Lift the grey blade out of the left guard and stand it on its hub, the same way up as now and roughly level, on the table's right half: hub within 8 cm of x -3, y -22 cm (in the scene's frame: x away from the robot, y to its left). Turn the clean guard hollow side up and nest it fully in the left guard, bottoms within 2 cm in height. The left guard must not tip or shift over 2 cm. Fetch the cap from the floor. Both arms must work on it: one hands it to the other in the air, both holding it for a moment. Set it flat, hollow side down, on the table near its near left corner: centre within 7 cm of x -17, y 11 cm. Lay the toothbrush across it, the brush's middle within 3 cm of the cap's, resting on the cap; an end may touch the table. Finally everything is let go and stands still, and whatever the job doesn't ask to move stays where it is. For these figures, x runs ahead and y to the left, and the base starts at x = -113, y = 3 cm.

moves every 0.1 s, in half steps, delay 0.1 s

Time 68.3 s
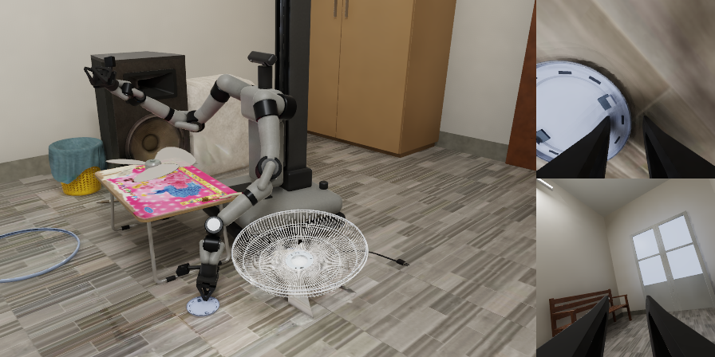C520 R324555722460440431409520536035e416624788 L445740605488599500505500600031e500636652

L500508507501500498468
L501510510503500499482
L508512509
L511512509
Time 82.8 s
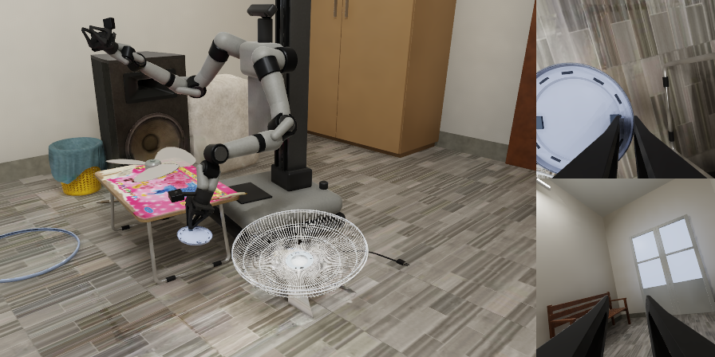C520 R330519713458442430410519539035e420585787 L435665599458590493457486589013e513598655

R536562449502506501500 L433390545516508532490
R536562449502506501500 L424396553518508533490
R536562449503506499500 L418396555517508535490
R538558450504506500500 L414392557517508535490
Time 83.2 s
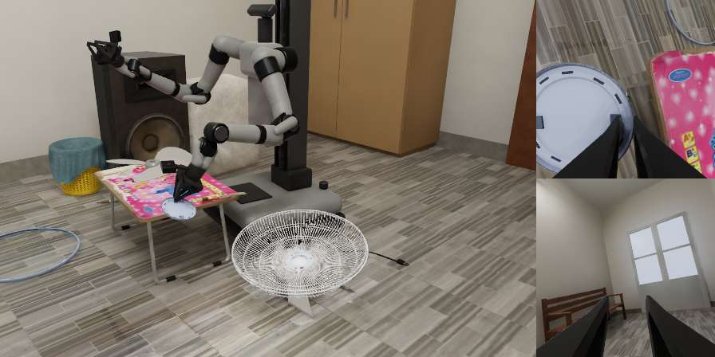C520 R339533700455445430412518543035e425592784 L421642609437578507467466588013e513598655

R538556450503506502500 L412386553516508537490
R538558450502506501500e529532473 L410382552516510537490
R536558449503506499500e530532469 L412384553516510537490
R535560451503506499500 L414382554516508537490
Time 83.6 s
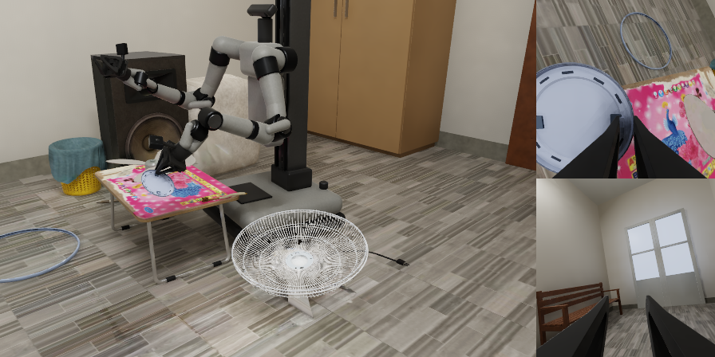C520 R345543690453446430413516547035e428597780 L406624619424562517480452585013e507599658

R537556452502506501500 L415380553518508538490
R533560450503506499500 L415380553518508538490e446488510
R533562450503506499500 L416380551516508537490e446486510
R536558449503506499500 L416384546514506536490
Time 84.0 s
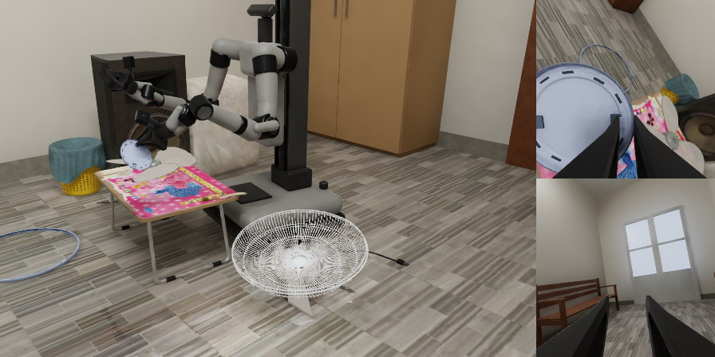C520 R353555679451448430415514550035e433602775 L390602630412539529499439579013e496599661

R536558449503506499500 L413384556516508537490
R535558451503506499500 L414384557516508537490
R532556452503506499500 L415380555516508537490
R530550455502506501496 L419382553514508536490
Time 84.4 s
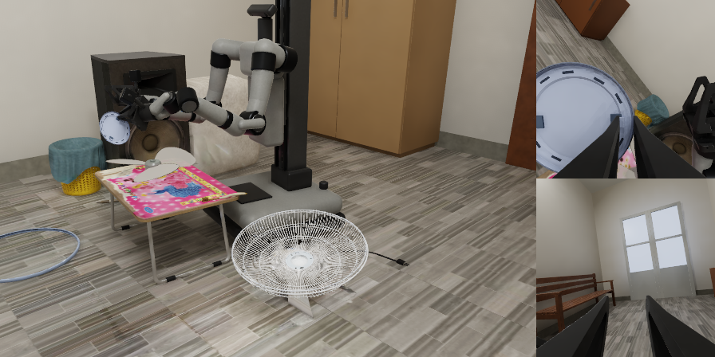C520 R360567669448450431417513554035e437604768 L374582639408514536517433572013e484596665

R530544460502504501500 L422384552515506534490
R524536466502504501500e531514462 L433396549513506530490
R521530471e533514463 L443410543511506525490
R513516485 L468444523505504515490
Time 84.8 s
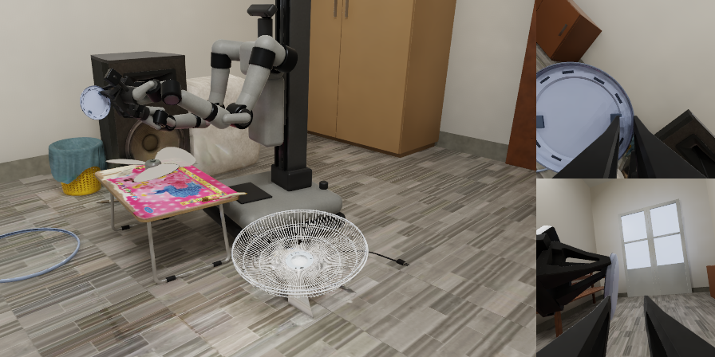C520 R365576661446451431418512556032e441606762 L360563649408493539533431565013e473591669

R505504496 L490472510502502508490
L499486502
R502496501 L500490500
L500492500
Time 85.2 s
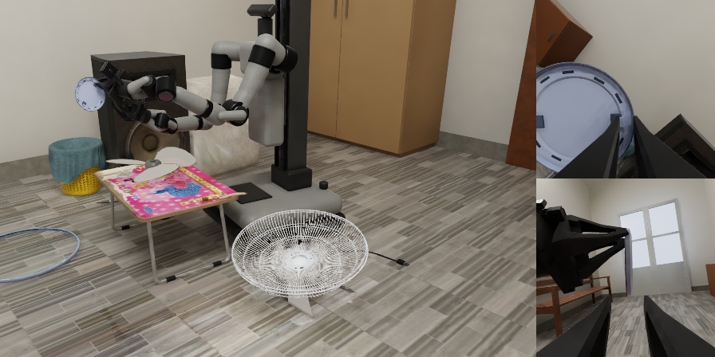C520 R366578659445451432419512557032e443607760 L357558651409488540537431563013e470588670

L500490500
L500494500
L498496499
L500496500
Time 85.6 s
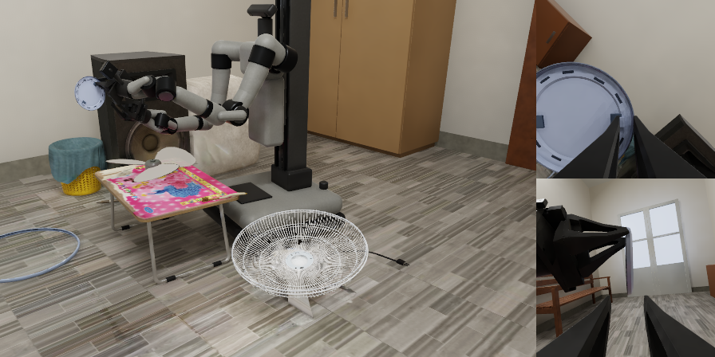C520 R366578659446451432418512557032e443607760 L357558651409487540538432563013e470588670

hold
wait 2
R488490489502504501500
R479484476502506501500
R472474468500508500495
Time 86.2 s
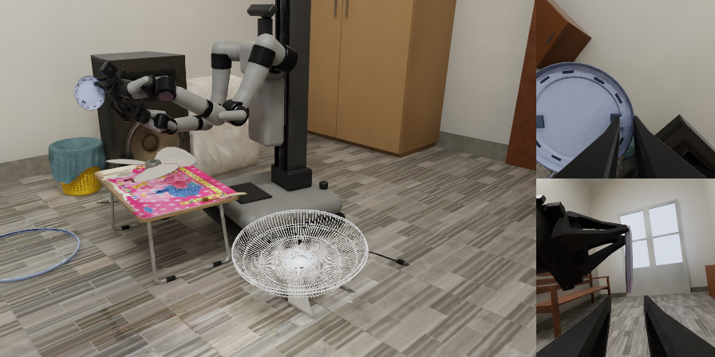C520 R365578657445452432419511558032e443606757 L357558651409487540538432563013e470588670

R469466469500508500495
R475468472e495480456
R476474477e499484461
R482482476
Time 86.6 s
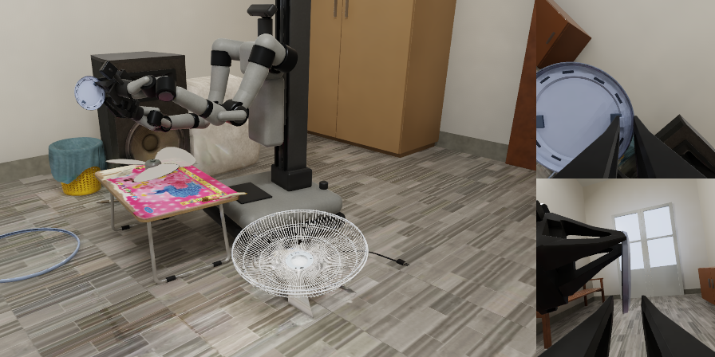C520 R359572653442450435422511561027e441603750 L357558651409487540538432563013e470588670

R484488472
R488486484
R497488494
R499496497
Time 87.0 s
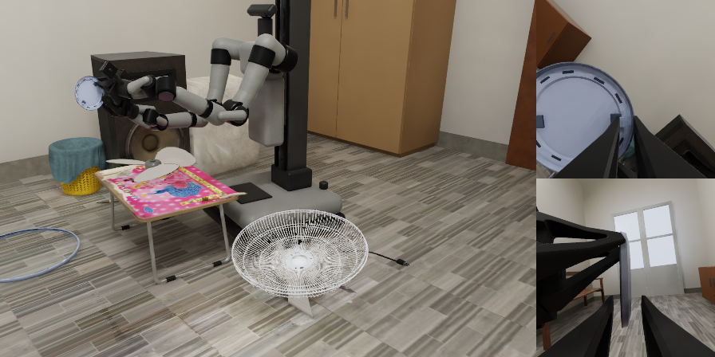C520 R357571650442451435422511561027e440601746 L357558651409487540538432563013e470588670

R499498497
R499496497
R499496497
R499496497
R499496497
R501498498500500500474
R500498500500500500474
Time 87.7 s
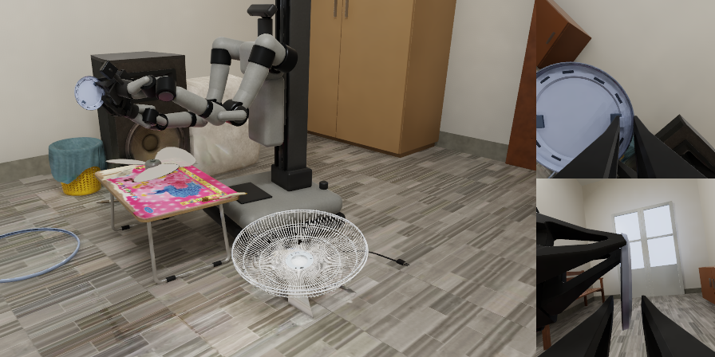C520 R357571650442451435422511561020e440601746 L357558651409487540538432563013e470588670

R500498500500500500488
R500498500500500500493
R500498500500500500493
R500498500500500500493
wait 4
L500498500500500500514
L500498500498500499514
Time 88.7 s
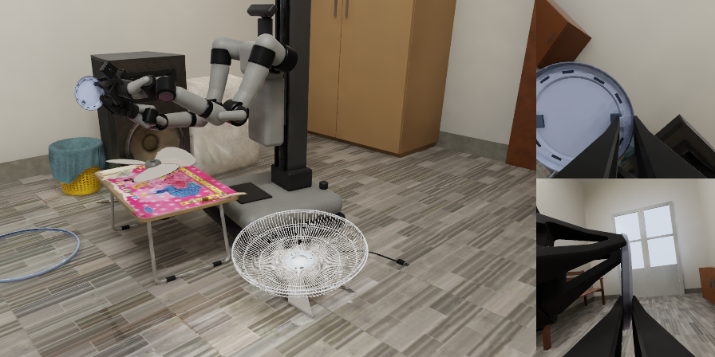C520 R357571650442451434422511561008e440601746 L357558651409487540538432563013e470588670

L500498500500500500512
hold
hold
hold
